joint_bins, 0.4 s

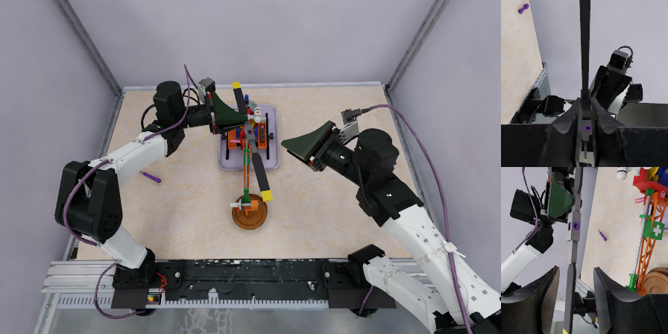R joints 24 48 45 -6 -20 63, 251 -100 310, 71 69 -16, 16 -38 -91, 39. L joints -18 97 66 23 58 -82, 355 20 284, 23 -97 -6, 1 -6 100, 10. Camera -114 -18 855, 49 2 -87, 0 -100 -2

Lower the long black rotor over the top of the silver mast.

139 130 123 150 130 168 113 120 128 154 105 128 124 0
